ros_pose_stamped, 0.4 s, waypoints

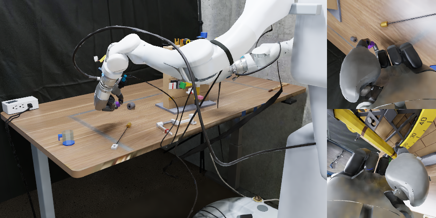R 424 54 170, 99 -15 8, -15 -99 0, 19, tips -78 -148 222, -76 -176 223, -38 -138 130, -17 -140 127, 0 -149 119. L 528 406 87, -1 -75 -66, 44 58 -68, 12, tips -51 159 216, -53 182 218, -22 149 125, -2 151 121, 15 158 110. Camera -520 1135 496, 69 -64 -32, -68 -73 0
right_pose: {position: {x: 0.4244, y: 0.0545, z: 0.1702}, orientation: {x: 0.675, y: -0.051, z: 0.734, w: 0.053}}
right_gripper: {position: 0.0194}
right_thumb: {thumb_x: -0.0784, thumb_y: -0.1483, thumb_z: 0.2217}
right_index: {index_x: -0.0760, index_y: -0.1760, index_z: 0.2228}
right_middle: {middle_x: -0.0384, middle_y: -0.1375, middle_z: 0.1298}
right_ring: {ring_x: -0.0169, ring_y: -0.1397, ring_z: 0.1273}
right_little: {little_x: 0.0000, little_y: -0.1490, little_z: 0.1185}
left_pose: {position: {x: 0.5282, y: 0.4063, z: 0.0874}, orientation: {x: 0.210, y: 0.885, z: -0.405, w: 0.088}}
left_gripper: {position: 0.0121}
left_thumb: {thumb_x: -0.0513, thumb_y: 0.1594, thumb_z: 0.2157}
left_index: {index_x: -0.0529, index_y: 0.1816, index_z: 0.2178}
left_middle: {middle_x: -0.0222, middle_y: 0.1487, middle_z: 0.1252}
left_ring: {ring_x: -0.0018, ring_y: 0.1508, ring_z: 0.1215}
left_little: {little_x: 0.0149, little_y: 0.1583, little_z: 0.1105}

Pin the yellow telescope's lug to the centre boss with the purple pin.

right_pose: {position: {x: 0.4245, y: 0.0544, z: 0.1704}, orientation: {x: 0.675, y: -0.051, z: 0.734, w: 0.054}}
right_gripper: {position: 0.0000}
right_thumb: {thumb_x: -0.0786, thumb_y: -0.1481, thumb_z: 0.2217}
right_index: {index_x: -0.0760, index_y: -0.1761, index_z: 0.2229}
left_pose: {position: {x: 0.4815, y: 0.3252, z: 0.1617}, orientation: {x: 0.181, y: 0.779, z: -0.594, w: 0.091}}
left_gripper: {position: 0.0000}
left_thumb: {thumb_x: -0.0513, thumb_y: 0.1593, thumb_z: 0.2157}
left_index: {index_x: -0.0530, index_y: 0.1818, index_z: 0.2179}
left_little: {little_x: 0.0149, little_y: 0.1584, little_z: 0.1104}
